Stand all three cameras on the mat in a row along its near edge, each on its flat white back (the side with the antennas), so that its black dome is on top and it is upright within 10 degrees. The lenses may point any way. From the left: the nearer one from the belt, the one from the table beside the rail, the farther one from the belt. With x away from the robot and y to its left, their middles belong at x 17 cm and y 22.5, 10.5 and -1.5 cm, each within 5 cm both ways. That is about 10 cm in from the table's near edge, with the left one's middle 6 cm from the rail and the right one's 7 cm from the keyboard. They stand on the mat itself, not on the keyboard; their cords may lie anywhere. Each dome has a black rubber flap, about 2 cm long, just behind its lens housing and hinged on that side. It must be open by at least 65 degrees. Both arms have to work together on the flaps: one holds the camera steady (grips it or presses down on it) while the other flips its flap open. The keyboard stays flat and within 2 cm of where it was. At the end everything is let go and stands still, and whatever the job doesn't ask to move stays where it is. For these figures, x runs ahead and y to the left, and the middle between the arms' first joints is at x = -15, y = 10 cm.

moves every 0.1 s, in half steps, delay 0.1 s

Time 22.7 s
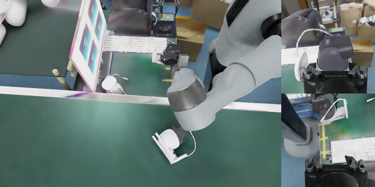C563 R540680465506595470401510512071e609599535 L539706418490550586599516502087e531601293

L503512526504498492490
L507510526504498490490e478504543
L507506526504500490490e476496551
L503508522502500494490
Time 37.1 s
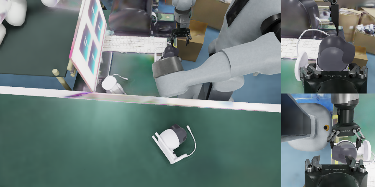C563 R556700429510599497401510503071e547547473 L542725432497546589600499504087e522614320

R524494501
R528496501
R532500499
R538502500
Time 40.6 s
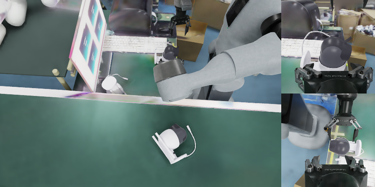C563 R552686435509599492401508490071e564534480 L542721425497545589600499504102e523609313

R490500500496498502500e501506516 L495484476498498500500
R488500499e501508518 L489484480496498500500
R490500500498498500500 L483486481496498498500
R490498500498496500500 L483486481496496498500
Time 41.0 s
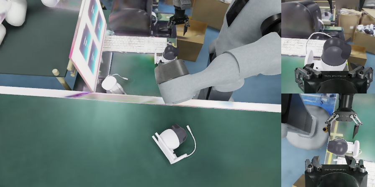C563 R550686435508599491401507488071e564535482 L540718421496547588600498505102e523604310

R488498497 L481488479494496500500
R488500497498498502500 L485486479494498500500
R488500497498496502500 L483484479496498498500e511476472
R492500500 L487488483496498498500e511482474
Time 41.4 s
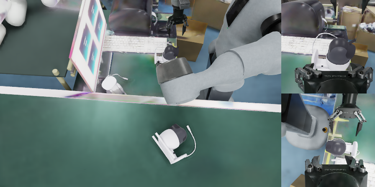C563 R548686434508599490401507486071e564535482 L537716416495550586600498507102e524599307

R492500500498498502500 L483488487496496498500
R492500500e501506514 L480486489496496498500
R492498500498498500500 L477486485494496498500
R490498498498496500500 L477488485494496498500
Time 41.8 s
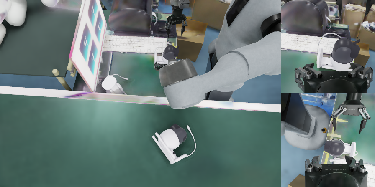C563 R547686434508599489401506484071e564536483 L533714413494553585599497510102e526595303

R488500497 L479488485494496500500
R490500498498498502500 L479488483494496498500
R490500498496496502500 L479486483494496498500
R490498500 L477488485494496498500
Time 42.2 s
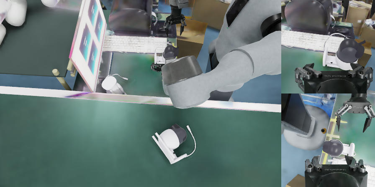C563 R545685434507599487402505481071e564536483 L528711410492557582599496513102e527590301

R490500502 L481488485494496498500
R490500500498498502500 L479488485494494498500
R490500500 L479488483494494498500
R492500500498498500500 L479488485494496498500
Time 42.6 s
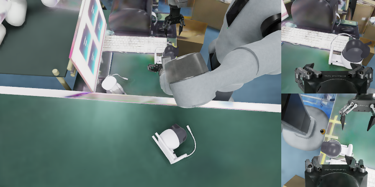C563 R544685433507599486402504480071e564536484 L523709407490560579598495517102e528585300

R490500500498496500500 L479488485494496498500
R490500500 L477488485496496498500e513486483
R490500500498498502500 L477488483496496498500e513486481
R490500500 L475488485494494498500
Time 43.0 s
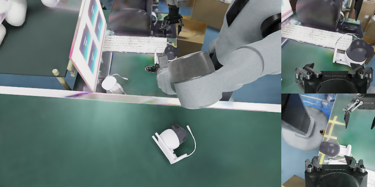C563 R542685433507599485403503477071e564537484 L519708404489564576598493520102e530581298

R490500500498498502500 L473486485494494498500
R490498500 L475486485496496498500
R492498502498498500500 L475488485496494498500
R490500500498496500500 L473490483494494498500
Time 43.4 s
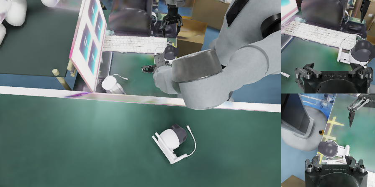C563 R541685433506598484403502476071e564537485 L514705401488567573597492524102e532578296

R488500501 L475488483494496498500
R490500500498498502500 L473488483494494498500
R490500500e501506512 L473488483494494498500
R492500500498498502500 L475488483494496498500
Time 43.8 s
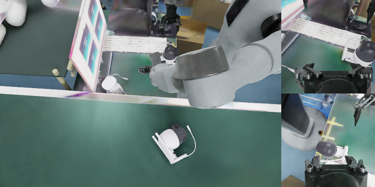C563 R539685433506598483404501474071e564537485 L510703398486570570596491527102e534574295

R490500500498496500500 L473488483494494498500
R490498498498496500500 L473488481496494498500e511492486
R488498497498498502500 L473488483496494498500e511494486
R492500498498498502500 L471488483494494498500
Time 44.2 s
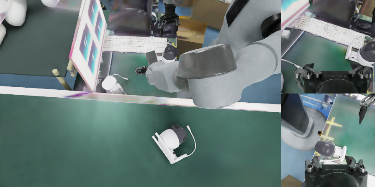C563 R538684433506598482404501472071e563538486 L506702394486573567594490531102e535572294

R490500500498498502500 L473486485494494498500
R490500500498496502500 L473488485496494498500
R490500500 L473488485496494498500
R490500500498498500500 L473488483494494498500
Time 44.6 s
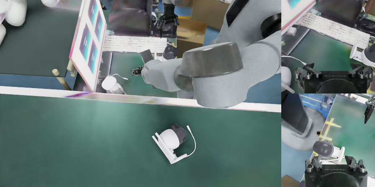C563 R536684432505598481405499469071e563538486 L501700391485576563593489536102e537569293

R490500500496498500500 L473486483494494498500
R490500500 L473488485494494498500
R490500502498498502500 L473488485496494498500
R490500500 L473488485496494498500e506494494
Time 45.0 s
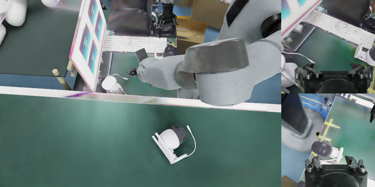C563 R534684432506598479405498468071e563539487 L496698387484579560591488540102e538567293

R490500500498498500500 L473488483494494498500
R490500500498496500500 L473488485494494498500
R490498502 L473488485494494498500
R492498500498498502500 L473488485496494498500
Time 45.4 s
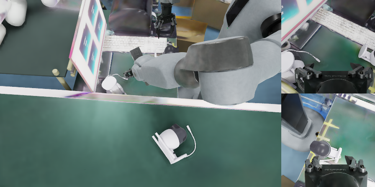C563 R533684432506597478406498466071e563540487 L492696384483581556589488544102e539565293

R490500500 L473488485496494498500
R488500499498498502500 L473490483494494498500
R488500499498496502500 L473490485494494498500
R490500500 L471490485494492498500
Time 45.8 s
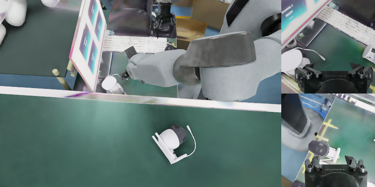C563 R531684431505597477407496464071e563540488 L487695380483584552586487549102e539564294

R492500500498498500500 L471490485494492496500
R490498500498496500500 L471490485496494496500e500500500
R490498500 L471490485496494498500e500502498
R490500500498498502500e499508512 L473492483496494498500
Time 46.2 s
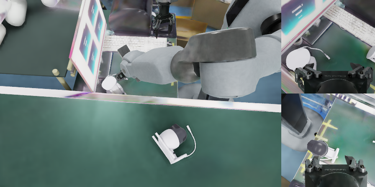C563 R530684431506597476408496462071e562540488 L482693377483586548584487553102e539563295

R492500498e499510514 L475496483496492496500
R490500498496498502500 L473496485494492496500
R488498499 L473498485494492496500
R490498500498496502500 L473498485496492496500
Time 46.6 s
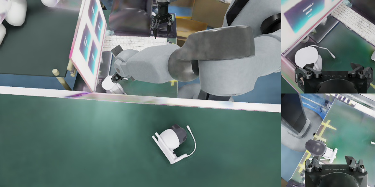C563 R528684431505596474408494460071e562542489 L477692374483588544580486558102e538563296

R490500500 L473498483496492496500
R490500500498498500500 L473498485496492496500e491488526
R490500500498498500500 L473498485496492496500e491486532
R490500500498498502500 L475496483494494498500
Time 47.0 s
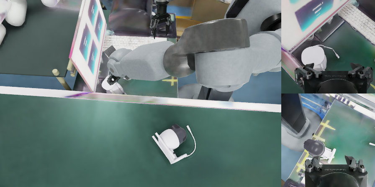C563 R527683431505596473409493458071e562542490 L473692371484590541576485563102e537562300

R492500500 L475496485496494498500
R492500500498498500500 L478498489498494498500
R492500500 L481500487498494498500e493490526
R492500500498498502500 L484502489498494498500e493486532
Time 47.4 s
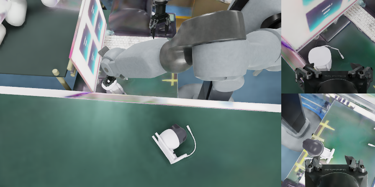C563 R525683431505596472410493457071e561543490 L468692368485591538573485567102e535561303

R494498500 L482500489496496500500
R494500500 L482498489498496498500
R494500500500498500500 L486498493498496498500
R494500500 L488500491e495490526
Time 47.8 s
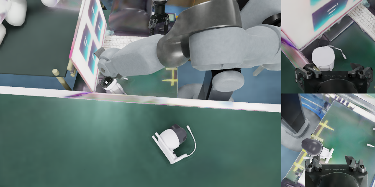C563 R525683430505596471410492456071e561543490 L465692366485592536571484569102e534560307

R494500500 L490502496498496498500e495488532
R496500500500498502500 L488500491
L486498491498496500500
R496500500 L490500492
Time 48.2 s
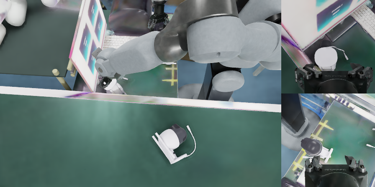C563 R524683430505596471411491455071e561543490 L464692365485592535569484571102e533558311

L492502494498498498500e495492526
R496500500498498500500 L492502494e495492532
R496500500 L488500493498498500500
R494500500 L486496491498496500500
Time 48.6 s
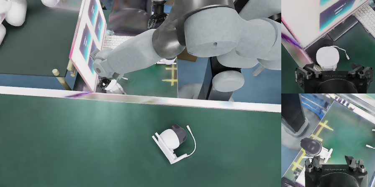C563 R523683430505596471411491454071e561543490 L462693364486593534567484572102e532558315

R496500500 L490498494498496498500
R496500500 L490500494
L494502498
Le497494518
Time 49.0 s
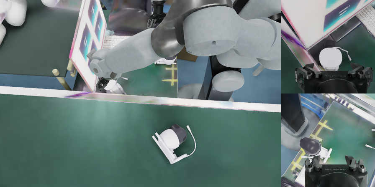C563 R523683430505595471411491454071e561544490 L460692363485593533566484574102e532558316

Le499494516
hold
L496496498
L498496498
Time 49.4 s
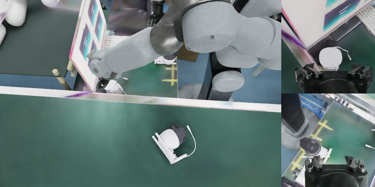C563 R523683430505595471411491454071e560544490 L461693363486593533566484574102e532558317

hold
hold
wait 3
L498512504500498500500
L496524508500496500500
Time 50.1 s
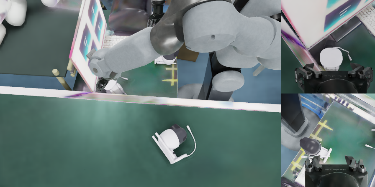C563 R523683430505595471411491454071e560544490 L460692363485593533566484574102e532558317

L496530510
L494526510500498500500
L492524510
L494522508500496500500
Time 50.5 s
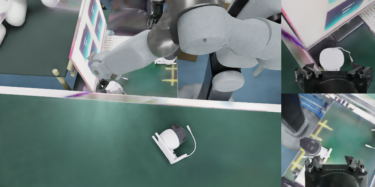C563 R523683430505595471411491454071e560544490 L459698364485593533564484575102e530561318

L496518508
L494516508
L494516510
L496516508
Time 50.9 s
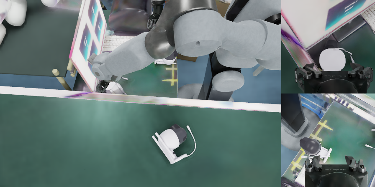C563 R523683430505595471411491454071e560544490 L459701365485593532563484576102e528564320

L496514506
L496512506
L496512508
L496510508
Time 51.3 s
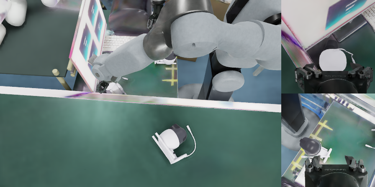C563 R523683430505595471411491454071e560544490 L458704366485593532563484576102e527566320

L498510506
L496510506
L498512506
L498510506
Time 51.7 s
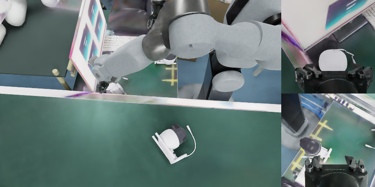C563 R523683430505595471411491454071e560544490 L458705367485593532563484576102e526567321

L498510506
L496510508
L496512508
L496510506e496514494
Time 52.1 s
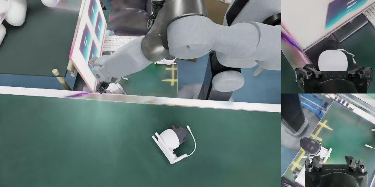C563 R523683430505595471411491454071e560544490 L458707367485593532563484576102e526569321

L498508504e498510492
L498504502
hold
hold
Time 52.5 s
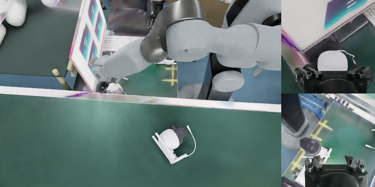C563 R523683430505595471411491454071e560544490 L457708368485593533563484576102e525570321

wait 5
L500500500500500500464
L500500500500500500464
L500500500500500500473
L500500498500500500486
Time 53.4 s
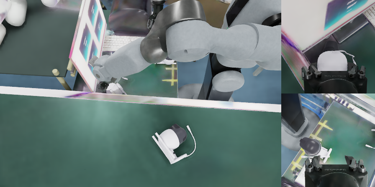C563 R523683430505595471411491454071e560544490 L457708368485593533563484576080e525570321

L500500498500500500486
L500500500500500500486
L517470515502500504490
L533440531504500506490
L534448539506500506490
L524476539506502506490
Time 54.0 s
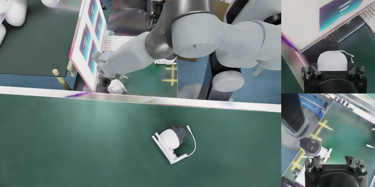C563 R523683430505595471411491454071e560544490 L460702371481593533563485576080e528565319

L523494529506500504490
L515490531506500506490e507498476
L513486533506500508490e507498474
L517488535508500508490
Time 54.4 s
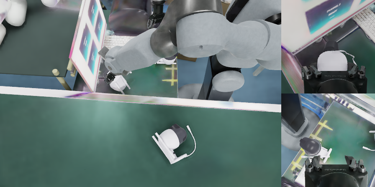C563 R523683430505595471411491454071e560544490 L464700376477591535564486576080e529562317

L517490529506500506490
L513490527506500506490
L513488529506500506490
L517490533506500506490
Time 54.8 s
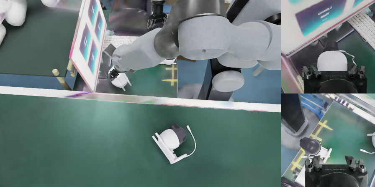C563 R523683430505595471411491454071e560544490 L466700381473588538564487575080e530562315

L517490533506500508490
L517490533506502508490e503502486
L517490533506502508490e503504486
L513492527506500506490
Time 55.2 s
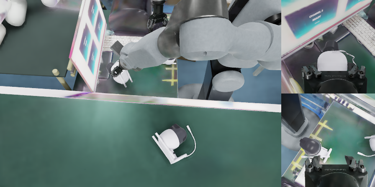C563 R523683430505595471411491454071e560544490 L469698386468586541565489575080e531562314

L517494527506500504490
L517494529506500506490
L519494533506500508490
L521496531506500508490
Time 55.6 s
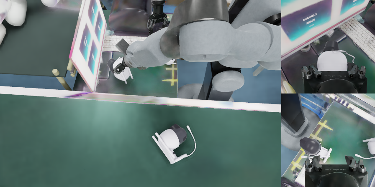C563 R523683430505595471411491454071e560544490 L471697391463583543565490575080e531562313

L523496531506502506490
L523496533506502506490
L517496529504500506490
L517496527504500506490
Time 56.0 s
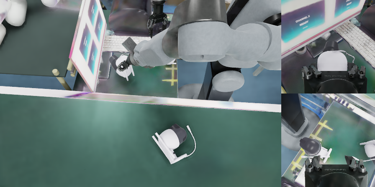C563 R523683430505595471411491454071e560544490 L475697395459579545566491575080e530563314

L519496529506502508490e494514498
L521498531506502508490e494516498
L523500531506500506490
L521498531506500508490
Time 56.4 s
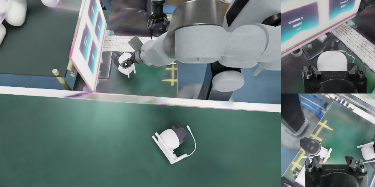C563 R523683430505595471411491454071e560544490 L478698400455576547566493575080e529565315

L523496533506502508490
L521498527504502506490
L519498527504500506490
L519498529506500508490e492524500
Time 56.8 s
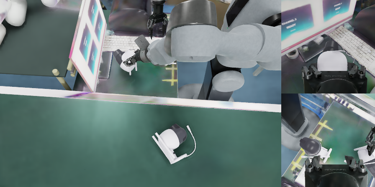C563 R523683430505595471411491454071e560544490 L481698404451572549566495575080e527568317

L523500531506502508490e490528498
L523502527506500506490
L519498527506500506490
L521498529506502506490
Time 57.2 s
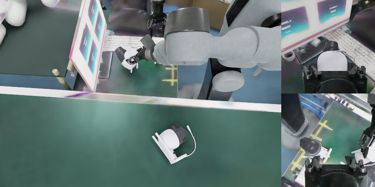C563 R523683430505595471411491454071e560544490 L484698409447568551566497575080e525572318

L519498525506502506490
L513498517e494522496
L511500514502500504490e494524492
L509498516504498504490
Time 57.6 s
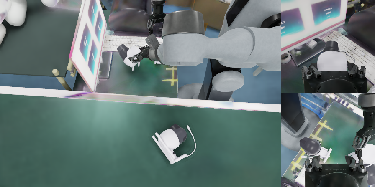C563 R523683430505595471411491454071e560544490 L487699412445565552567498574080e524575320

L515498521504500504490
L513498519504502504490
L511498516504500504490e496526494
L509498512e497528488
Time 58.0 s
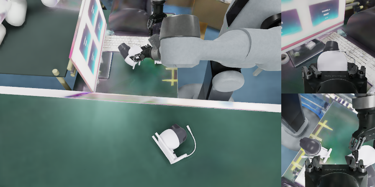C563 R523683430505595471411491454071e560544490 L489699415442562553567499574080e523579321

L511498512504500502490
L507496514
L507498512504500504490
L509498512e498524492
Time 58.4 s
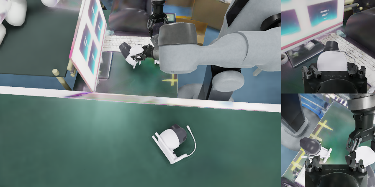C563 R523683430505595471411491454071e560544490 L490700416441560553566499575080e522583320

L509498512e499526486
L508496510502500502490
L505494512
L509498512504500504490
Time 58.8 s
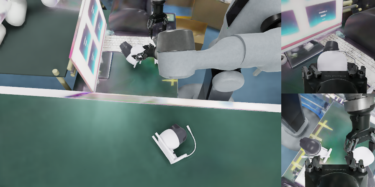C563 R523683430505595471411491454071e560544490 L491700417440559554566500575080e522587319

L509498514e498524496
L511500512e498524492
L506496510504500502490
L504494508
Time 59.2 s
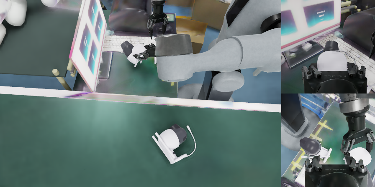C563 R523683430505595471411491454071e560544490 L493701419439557554567500575080e521590319

L502496504
L502496504
L502494504
L502494504
L500496504
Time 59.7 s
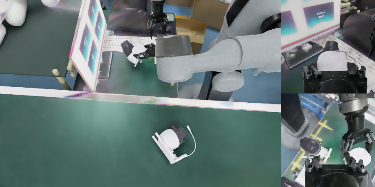C563 R523683430505595471411491454071e560544490 L493701419438557555566500575080e521591319

L498496504
L498496502
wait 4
L500504500
L500508500
L500510500
